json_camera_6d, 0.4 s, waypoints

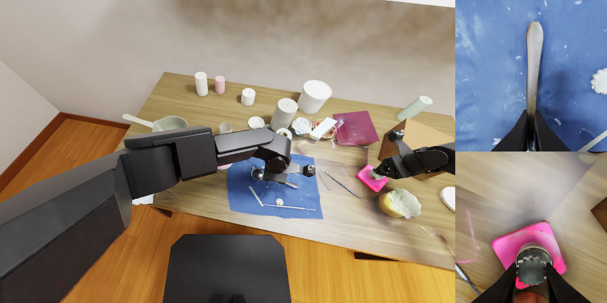R 523 64 581, -8 32 94, 97 -19 15, 29. L 160 90 592, 15 54 83, -28 83 -49, 7. Base. Camera 579, 2 -50 -86
{"right": {"position": [0.523, 0.064, 0.581], "rotation": [-0.224, -0.929, 0.295, 0.971, -0.187, 0.147], "gripper": 0.029}, "left": {"position": [0.160, 0.090, 0.592], "rotation": [0.948, 0.155, -0.278, -0.279, 0.825, -0.491], "gripper": 0.007}, "base": [0.000, 0.000, 0.000]}

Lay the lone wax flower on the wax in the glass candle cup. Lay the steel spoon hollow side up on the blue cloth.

{"right": {"position": [0.524, 0.064, 0.581], "rotation": [-0.220, -0.930, 0.294, 0.973, -0.185, 0.142], "gripper": 0.019}, "left": {"position": [0.158, 0.093, 0.595], "rotation": [0.949, 0.158, -0.271, -0.277, 0.829, -0.486], "gripper": 0.000}, "base": [0.000, 0.000, -0.001]}
